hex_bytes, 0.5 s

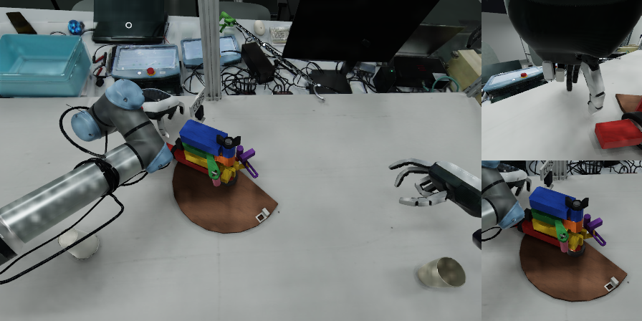R 461 619 299, -98 19 10, 15 24 96, 99, tips -27 82 201, -24 195 199, -52 159 185, -19 106 114, -62 116 85. L -215 794 620, 53 83 -16, -31 1 -95, 105, tips -64 -76 185, -59 -196 189, -84 -159 173, -37 -102 119, -80 -117 77. Camera 844, 4 86 50, 100 -5 0

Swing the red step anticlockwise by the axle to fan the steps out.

8008008008008008000008008008008008008008008008008008008008008008007DF93B7E7800800800009800800800800800800800800800800800800800800800
